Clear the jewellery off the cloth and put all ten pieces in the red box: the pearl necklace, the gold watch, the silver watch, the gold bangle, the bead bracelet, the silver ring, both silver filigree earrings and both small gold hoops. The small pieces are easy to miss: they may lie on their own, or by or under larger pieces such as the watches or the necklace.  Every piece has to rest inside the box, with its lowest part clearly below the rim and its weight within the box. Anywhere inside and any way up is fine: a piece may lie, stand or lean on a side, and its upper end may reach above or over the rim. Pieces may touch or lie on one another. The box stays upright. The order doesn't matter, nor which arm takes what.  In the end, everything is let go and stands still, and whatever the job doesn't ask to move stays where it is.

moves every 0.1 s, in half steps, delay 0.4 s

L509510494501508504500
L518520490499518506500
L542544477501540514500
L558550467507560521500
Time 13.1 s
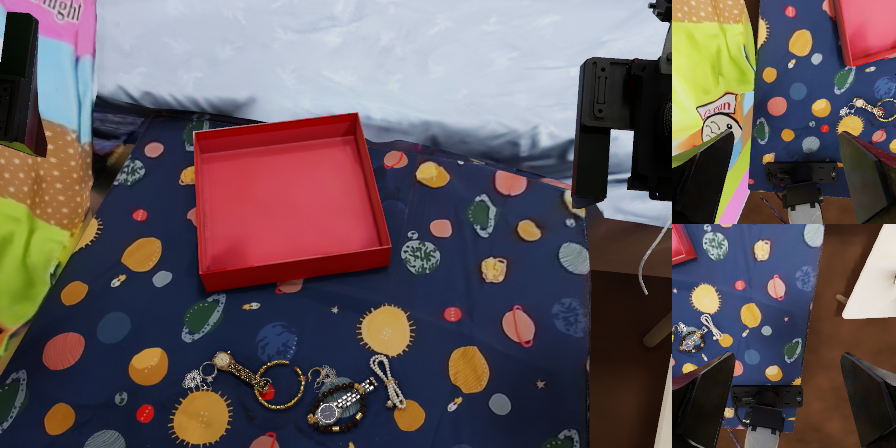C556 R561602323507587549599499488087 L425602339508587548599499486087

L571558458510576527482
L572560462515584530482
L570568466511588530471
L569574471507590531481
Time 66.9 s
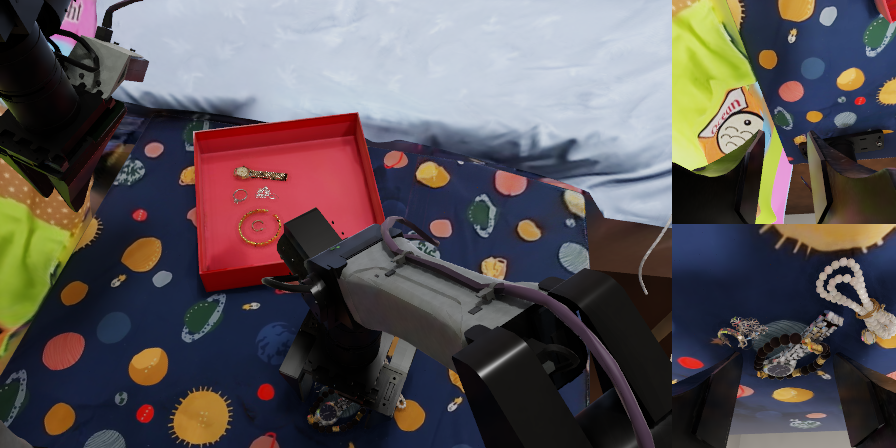C556 R500675303500600500592500460074 L429629344500599511589505455035

R502508502
R502508502
R504508501
R504508501
R504508501
R502506502500500500480
R502506502500500500480
R502506502500498500460
R500504502500500502460
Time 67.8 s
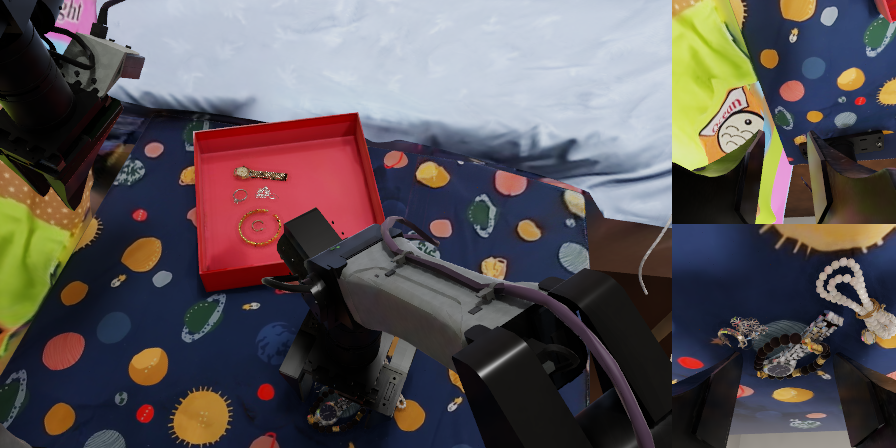C556 R500675303500600500592500460074 L429628344500599512589505455035

R500506502500500502460
R500506502500500502460
R500506502
R500506502
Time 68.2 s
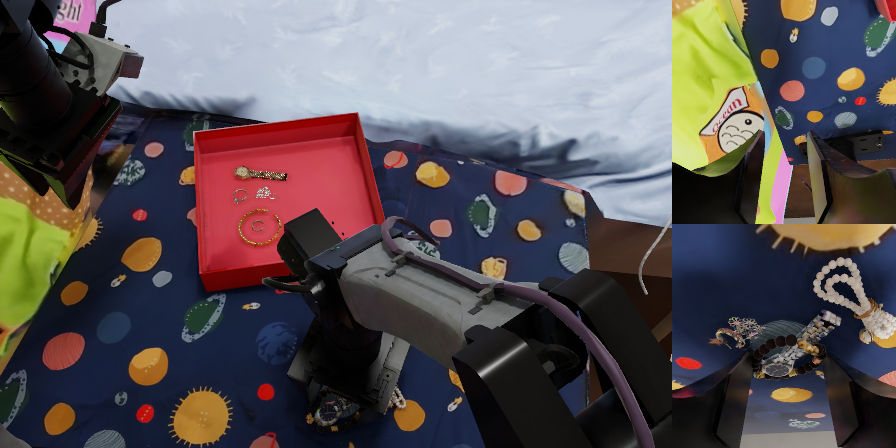C556 R501675302501600500592499460058 L429628344500599512589505455035

R500506502
R502504500
R502504500
R502504500
R502464500
R502424502498502500490
R496378519500506502490
R494340536502510502490
R492340567500514502490
R499360582493516497490
R500398602489516494490
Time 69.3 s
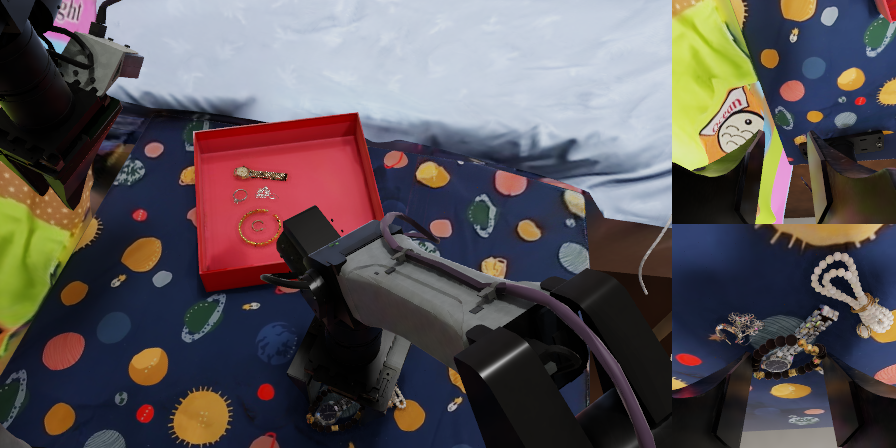C556 R500670304501600499592499460057 L429628344500599512589505455035

R499430609482514492490
R496450613487512495490
R495454620494510499490
R493472620510510508490
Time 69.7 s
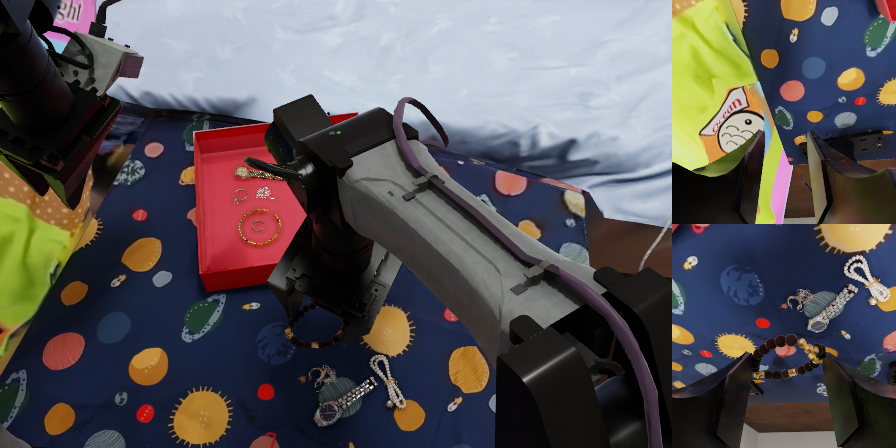C556 R495647323497600507588507453057 L429628344500599512589505455035

R490490625523510513490
R492546602519510512490
R484590606519510514490
R483624582508510508490
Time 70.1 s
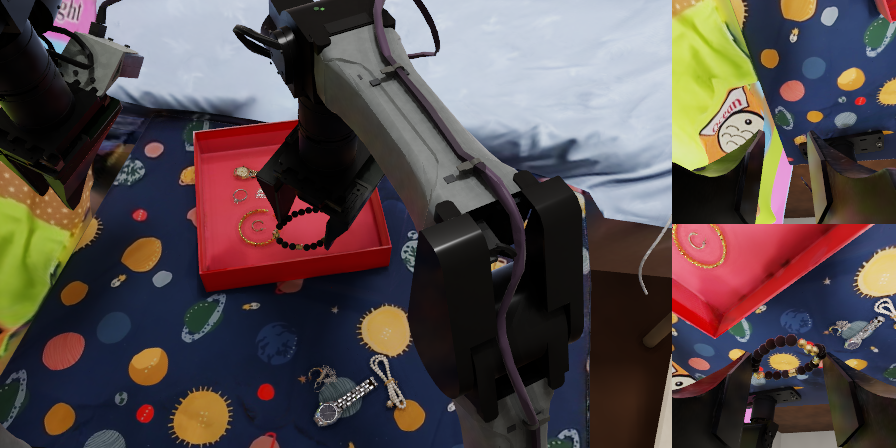C556 R491642349496599510584509446057 L429628344500599512589505455035

R486640558499510504490
R488614537497510503490
R489582527497508505490
R493540522501506506490
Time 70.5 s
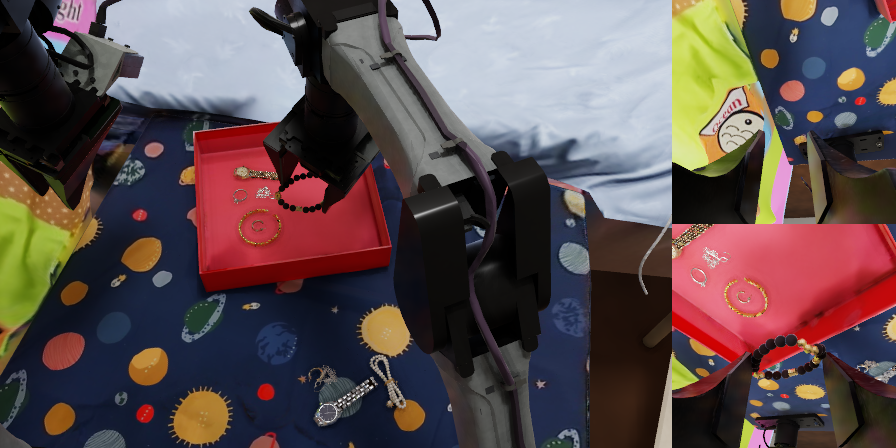C556 R491654361495599516581514443057 L429628344500599512589505455035

R494518518503504505490
R496508511503504505514
R497506507501504504514
R499502504499504504513
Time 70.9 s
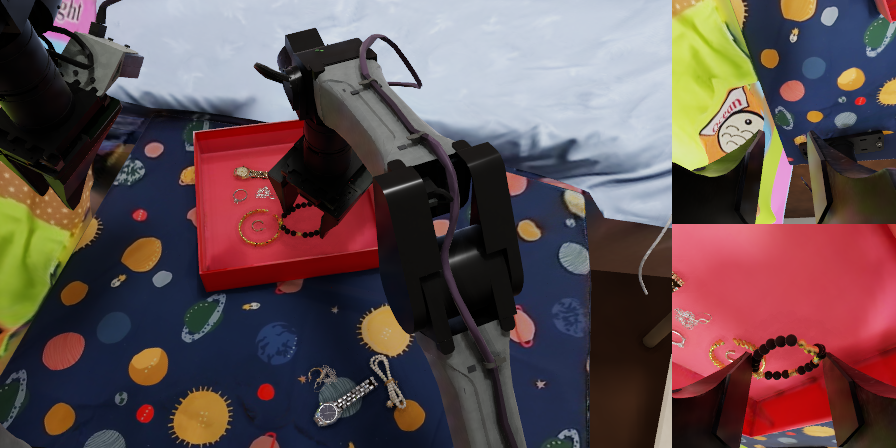C556 R490671364496599512579510440057 L429628344500599512589505455035

R499498506
R499498506
R499498506
R499498506
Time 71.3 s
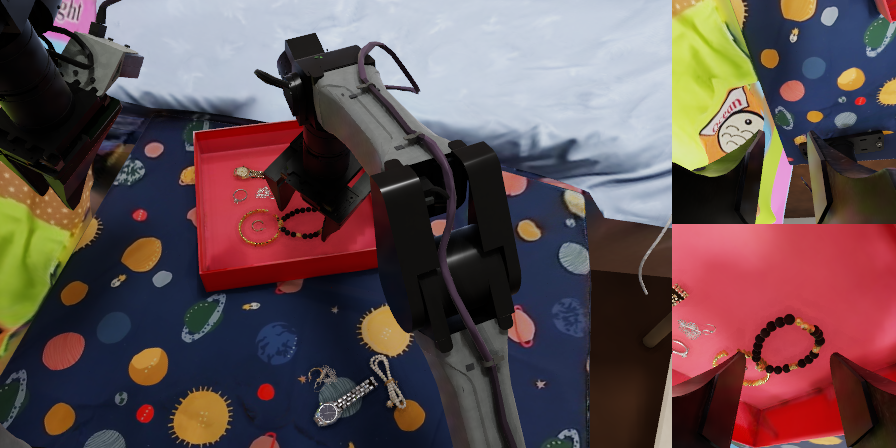C556 R490672365496599513579511439070 L429628344500599512589505455035

R497458507503504505500
R497416507508506508500
R500366498513510512500
R504326483515514513500
R518322431499516504488
R526332386481518498488
R535390341470518492479
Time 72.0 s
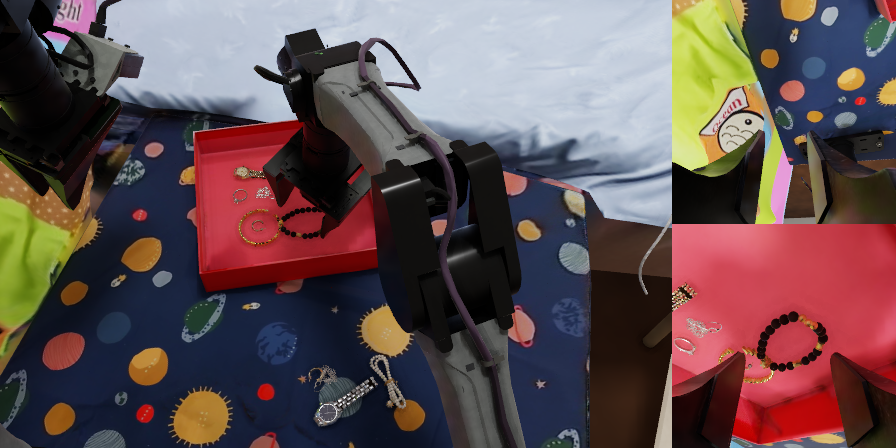C556 R490669366495599514577513438070 L429628344500599512589505455035

R543444311463518488486
R541486294469518490479
R535500306485518495487
R530518330500518500492
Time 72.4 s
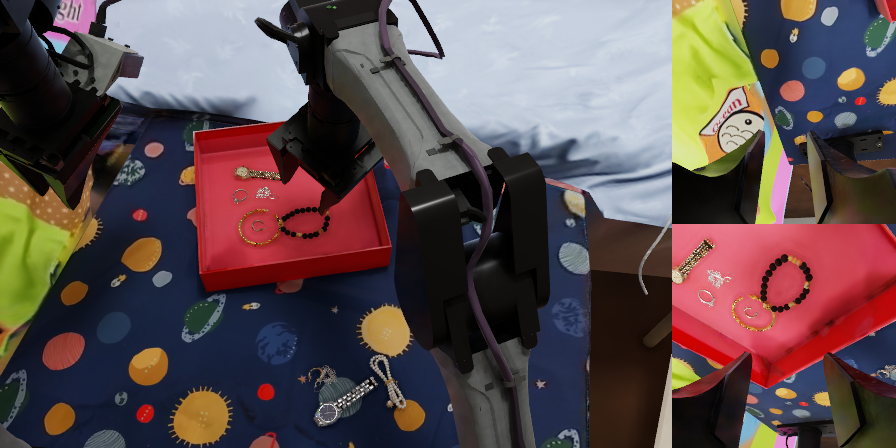C556 R493648357496599513572512431054 L429628344500599512589505455035

R522530358511518506500
R512554397514518507500
R507572427514518507500
R496568470514514507500
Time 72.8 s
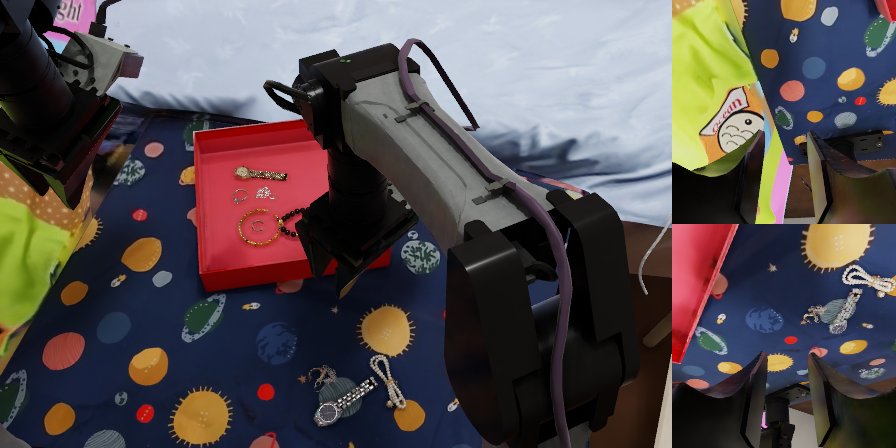C556 R501651321503600493566493426033 L429628344500599512589505455035

R487558497514512507500
R481530518516508509500
R483514518512504508500
R488506511510502506500
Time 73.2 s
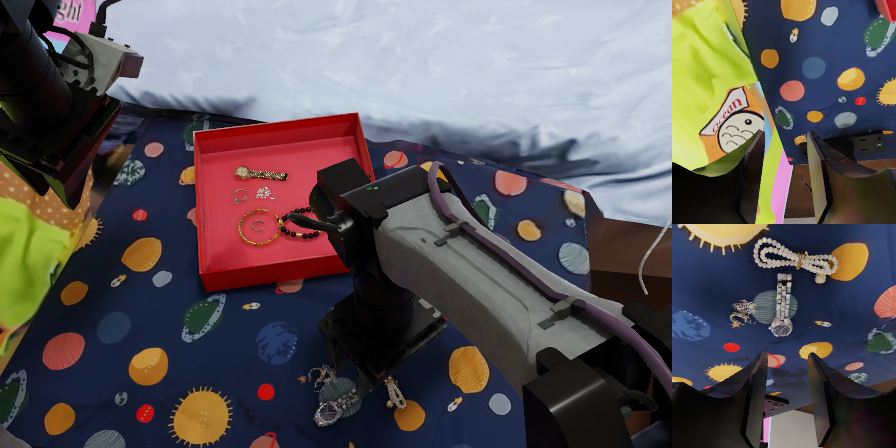C556 R506664302504600493561492421033 L429628344500599512589505455035

R493504504505500503500
R496502499
R496498499
R497498497
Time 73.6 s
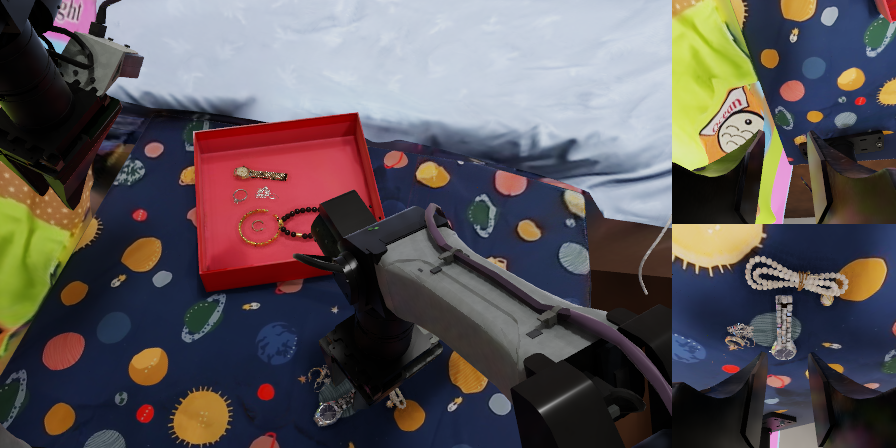C556 R504669305501600499558498419033 L429628344500599512589505455035

R497498495
R499498494
R499498494
R499498494
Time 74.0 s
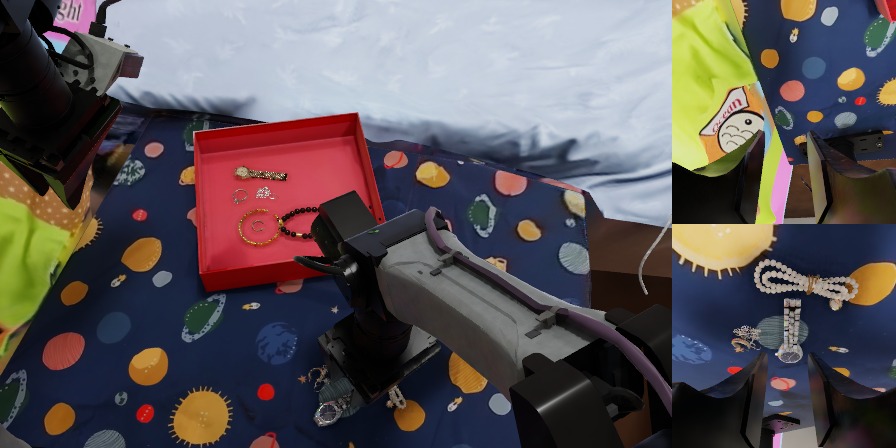C556 R504669305501600500558500418033 L429628344500599512589505455035

R499498494
R498498492
R498498492
R499498494
R499498494
R499498494
R501498494
R501498494
R499498494
R499498494
R501498494
R501498494
R499498494
R501498494
R501498494
R501498494
R499498494
R499498494
R503502493
R507506492
R509514494
R509520496
R506524499
R502524502
R499520504
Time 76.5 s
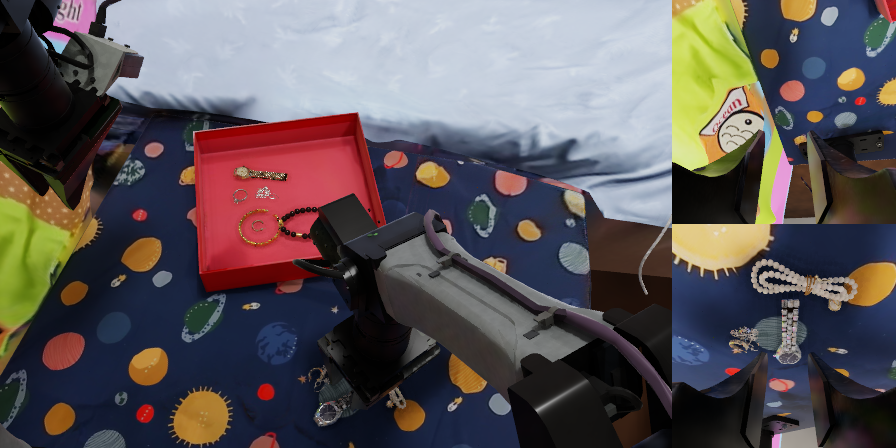C556 R504670304501600499558499419033 L429628344500599512589505455035

R497514507
R497512505
R498512502
R500512500
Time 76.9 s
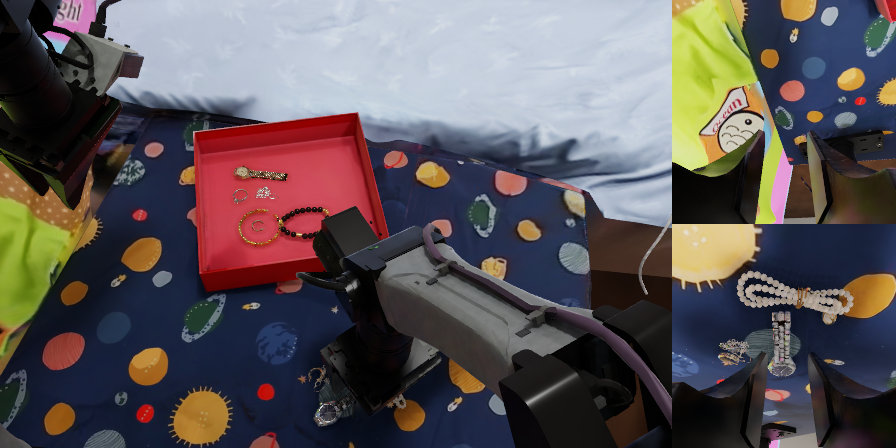C556 R505674304501600499558499419033 L429628344500599512589505455035

R502510502
R502508500500498502477
R500506500500498502477
R500504500500498500476
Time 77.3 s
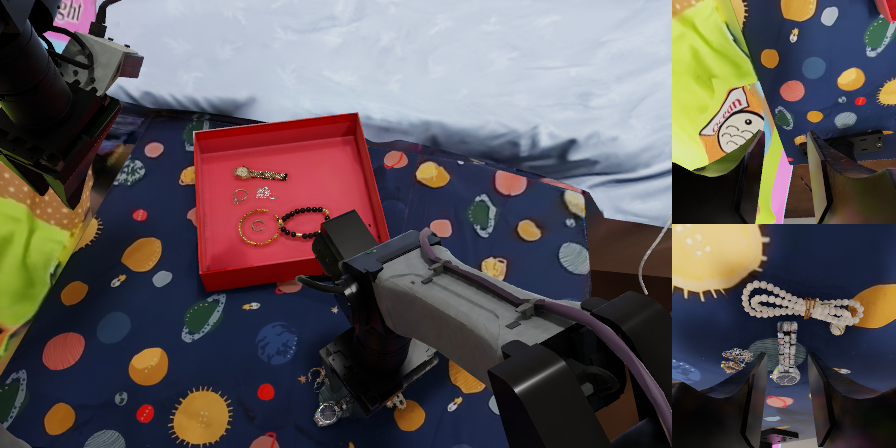C556 R504675304501600500558499419033 L429628344500599512589505455035

R500504502500500500488
R500504502500500500489
R499504506502500502489
R499504506
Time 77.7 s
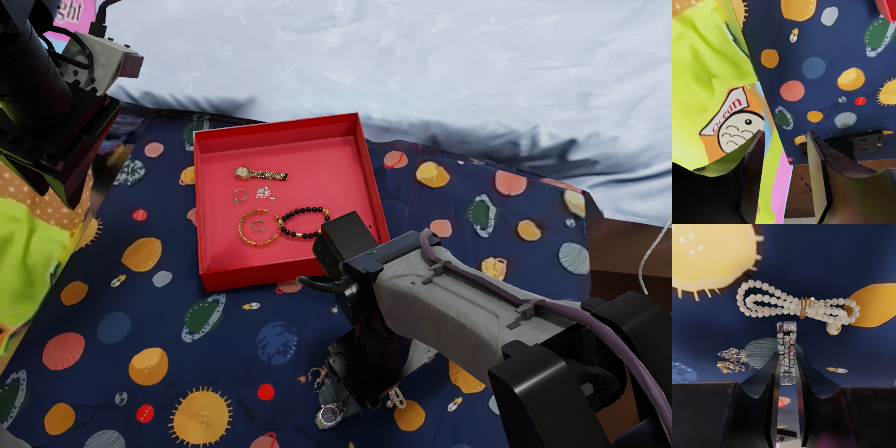C556 R504675304501600499558499419012 L429628344500599512589505455035

R499504506
R499504504
R499504504
R499504504
R500504502
R500464502500496500490
R501426504500492500490
R496380521502484502490
R495344532502476502490
R495348561500470500490
R498370576495468497490
R499414597488466492490
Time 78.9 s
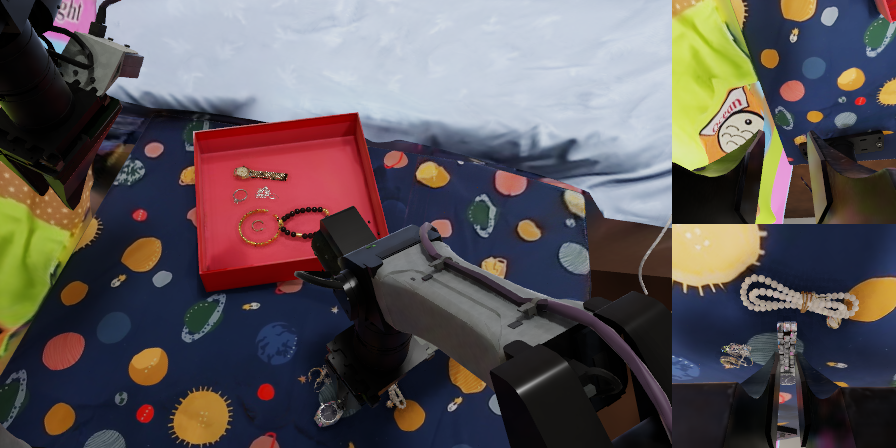C556 R503670306500600499559499420012 L429628344500599512589505455035

R497450607484464491490
R494466614484462491490
R493470618488462492490
R492476621508460500490
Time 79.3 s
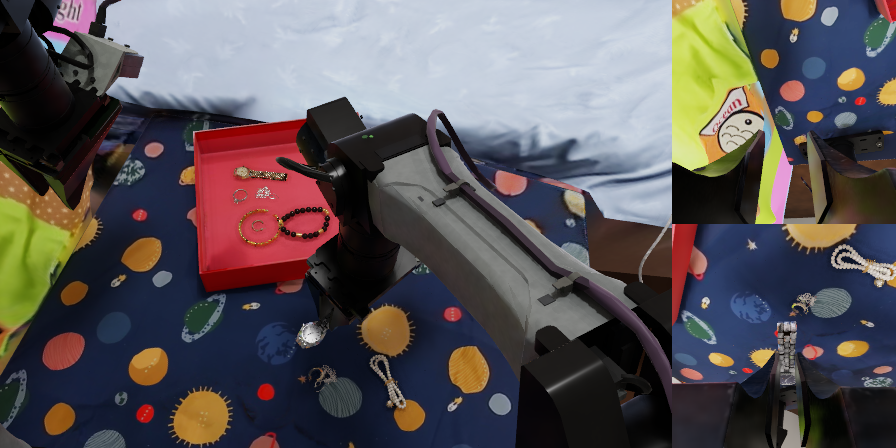C556 R498648324497600507568507427012 L429628344500599512589505455035

R493482618526460507490
R493490620541462511490
R484494643556464514490
R472524664565464515490
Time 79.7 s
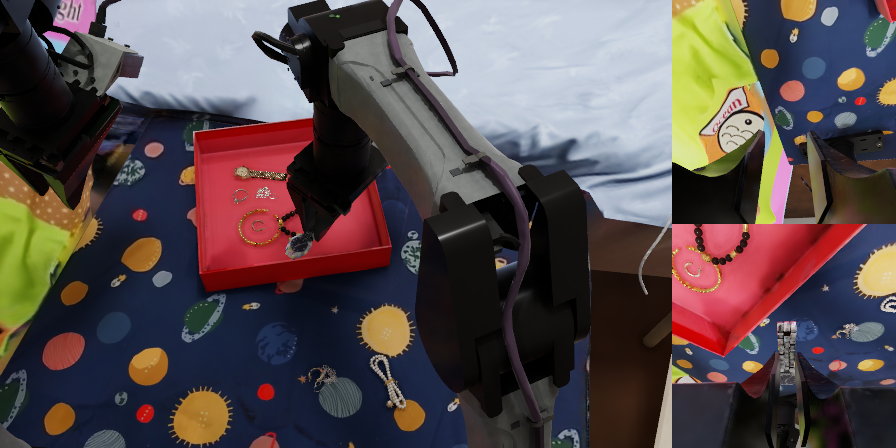C556 R493646351497600508578507438012 L429628344500599512589505455035

R465548676566464512490
R470582644548466506490
R476608608531470499490
R486596567518476496490
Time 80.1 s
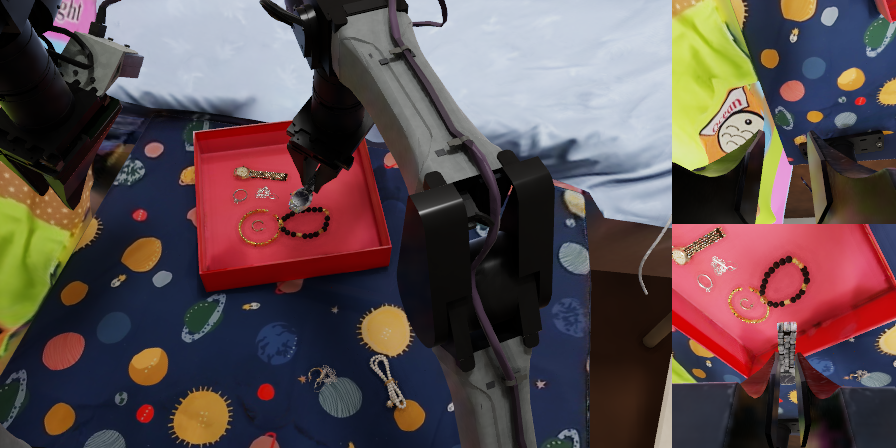C556 R493648367491596526586521453012 L429628344500599512589505455035

R491574543512480497490
R493532532510484500490
R492508530513488501490
R493496526511492504514
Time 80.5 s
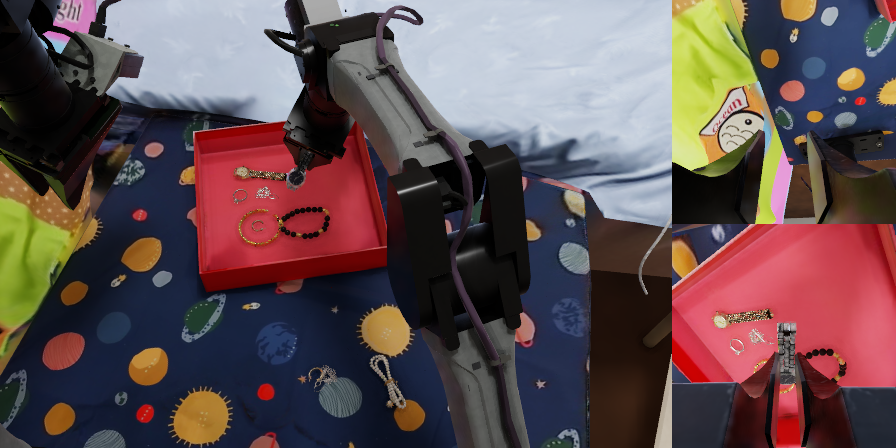C556 R489665383487592537591526468012 L429628344500599512589505455035

R493492524511494504514
R494492520509494504512
R495494515507494503500
R497494513507494503500
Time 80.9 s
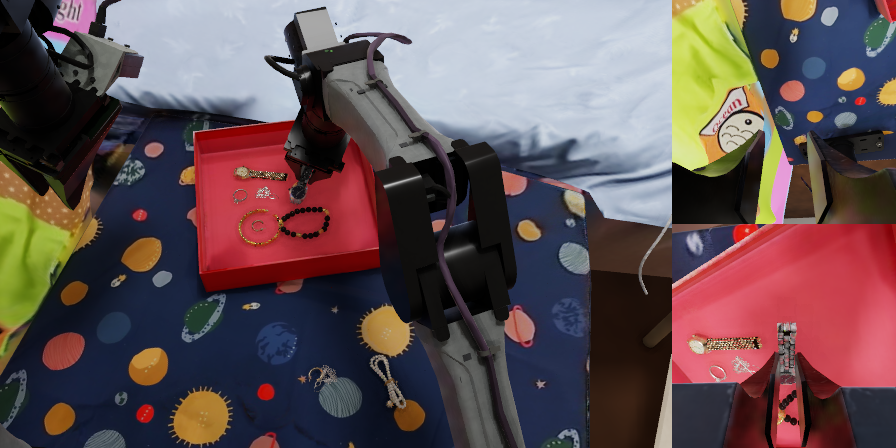C556 R489671384487592538593525472013 L429628344500599512589505455035

R497494513505494503500
R497494513505494503500
R498456511509490502500
R498418509513488501500
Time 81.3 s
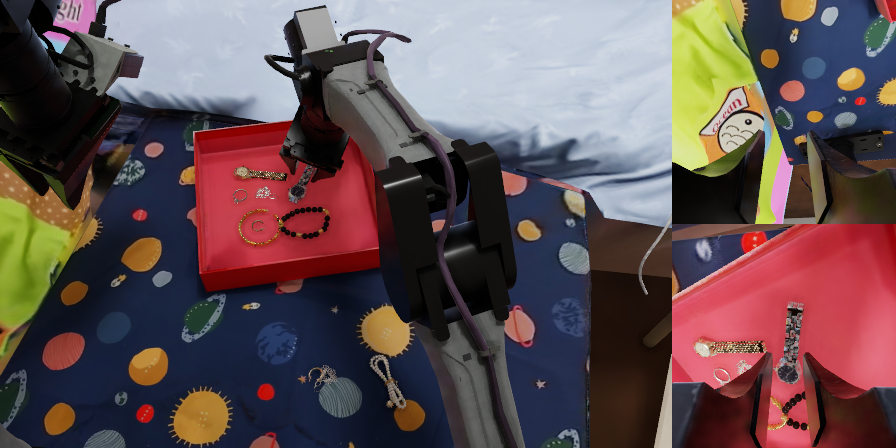C556 R489671385486591539592526472025 L429628344500599512589505455035

R509388476505480495500
R520360442498472490500
R536368394478466482500
R549378358464462475500
R557406332449460472505
R563434312436460469505
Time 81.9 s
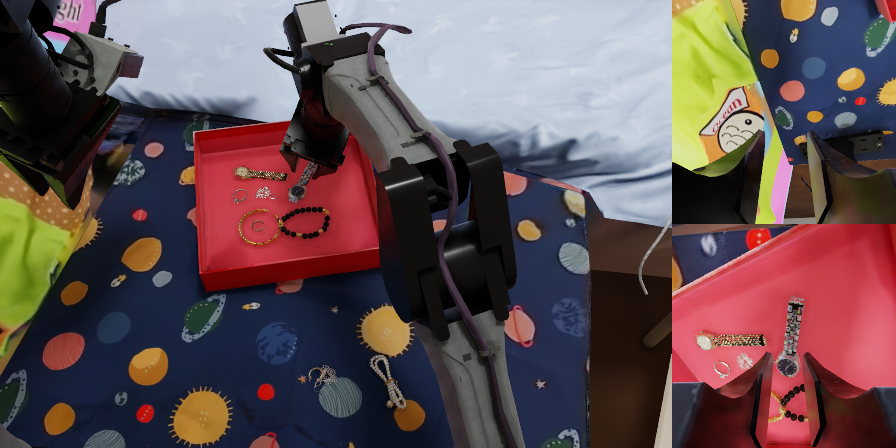C556 R490666383487592536595522476025 L429628344500599512589505455035

R561452302448458477506
R561456302466458485500
R563454308486458493500
R552450343507458503500
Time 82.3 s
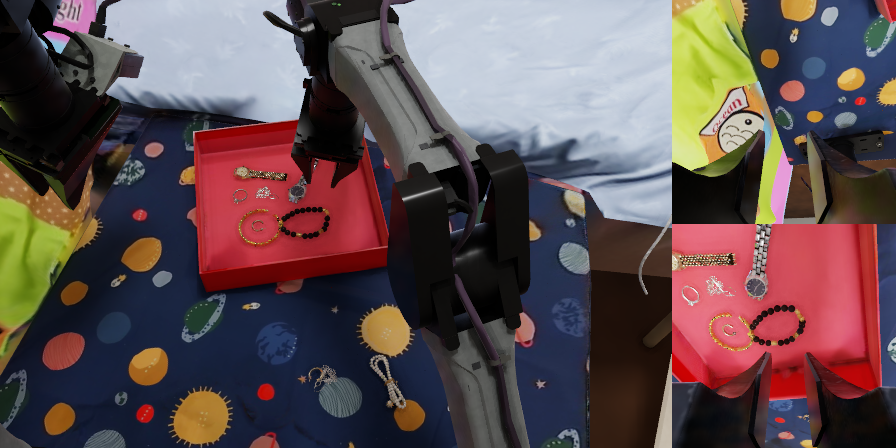C556 R497655364495599515599507488029 L429628344500599512589505455035

R542480372516458509500
R539512381514458507500
R529550410511460506500
R519570438511464506500
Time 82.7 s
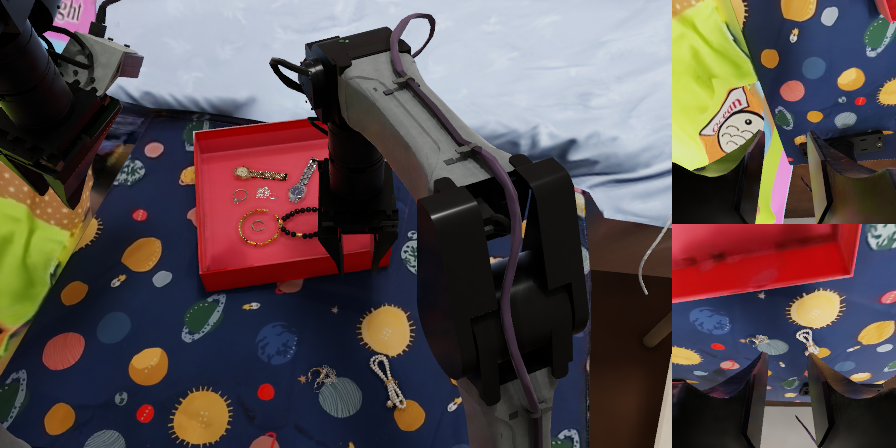C556 R508653330502600493600498505032 L429628344500599512589505455035

R506566480514470507500
R497556507514476507500
R491528524516484509500
R489516523514488507500
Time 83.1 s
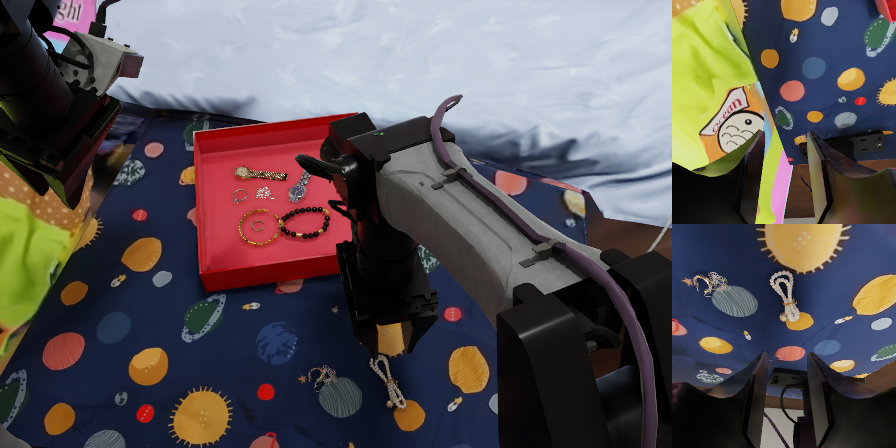C556 R515660309503600493598499521032 L429628344500599512589505455035

R493508514509490504500
R495506507505492503500
R497502503502492502500
R498500500502492502500
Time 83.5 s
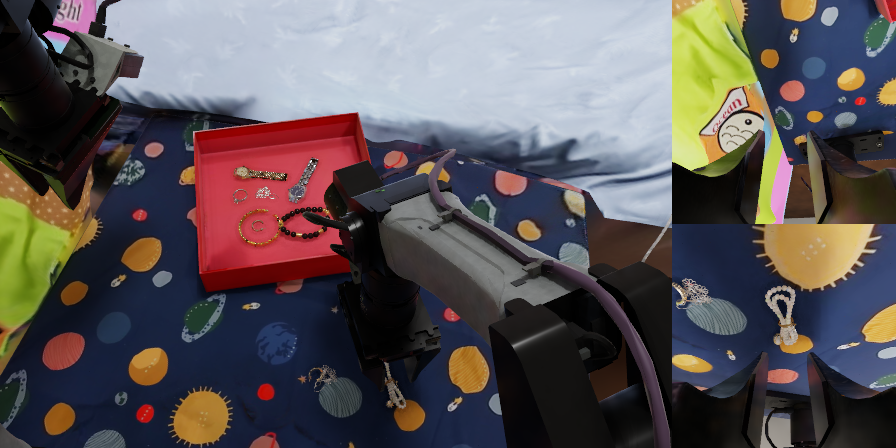C556 R515668309501600498596500527032 L429628344500599512589505455035

R498498500500492500500
R500498498500494500500
R500496498500494500500
R500496498500494500500
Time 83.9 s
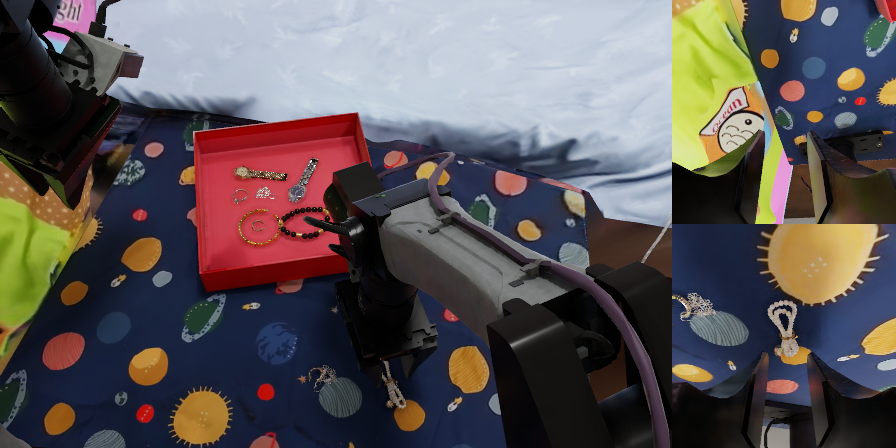C556 R515669310500600500596500528032 L429628344500599512589505455035

R500496498500494500500
R500496498500494500500
R500496498500494500500
R500496498500494500500
R500496498
R500496500
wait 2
